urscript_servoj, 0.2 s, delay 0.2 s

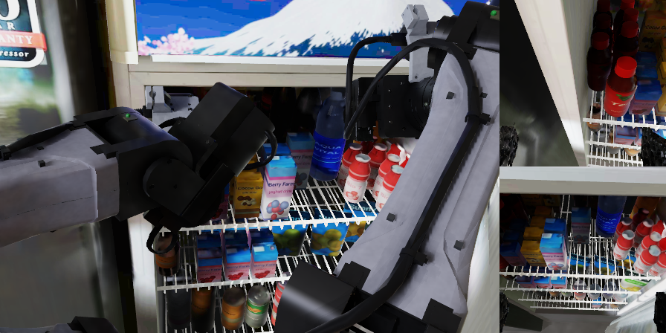R joints -43 39 65 -69 -36 -29, 188 -198 294, 83 2 -55, 2 -100 -1, 94. L joints -57 44 39 -46 -54 -40, 219 75 202, 88 12 -46, 10 -99 -6, 80. Camera -259 78 529, 81 -20 -55, -18 -98 8
servoj([-0.7554, 0.6731, 1.1303, -1.2095, -0.6272, -0.4998]) # right
rq_move(0) # right
servoj([-0.9873, 0.7663, 0.6882, -0.8034, -0.9358, -0.7053]) # left
rq_move(38) # left

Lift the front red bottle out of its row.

servoj([-1.0394, 1.0301, 0.5911, -0.4078, -1.1210, -0.7764]) # left
rq_move(52) # left
